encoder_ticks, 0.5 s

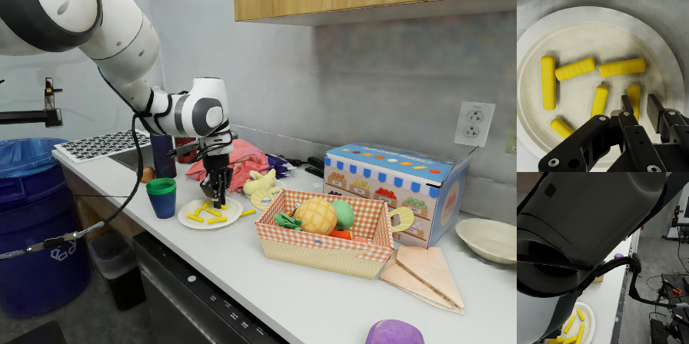R joints 26 42 -1 -91 -1 133 95, 630 297 19, 0 0 -100, 94 35 0, 22. Camera 189 -360 432, 62 68 -38, 73 -68 -3
2348,2521,2032,1017,2042,3558,3132,22

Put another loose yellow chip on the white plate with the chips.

2257,2484,2080,1030,2008,3509,2725,30
